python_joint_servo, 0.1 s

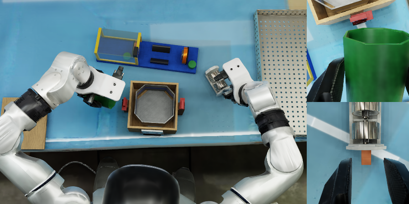R joints -87 -65 86 21 78 54 23, 349 -208 74, 29 20 -94, 55 -83 -1, 30. L joints -104 73 -91 -3 -36 21 -76, 276 130 162, -6 -26 -96, -97 24 0, 52. Camera 81 -17 955, 24 2 -97, 10 -99 0
right.servo_j([-1.513, -1.136, 1.508, 0.362, 1.353, 0.936, 0.409])
right.gripper.move(0.030)
left.servo_j([-1.822, 1.269, -1.596, -0.050, -0.636, 0.366, -1.319])
left.gripper.move(0.052)

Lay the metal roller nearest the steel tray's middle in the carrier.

right.servo_j([-1.512, -1.133, 1.507, 0.368, 1.355, 0.937, 0.407])
left.gripper.move(0.041)
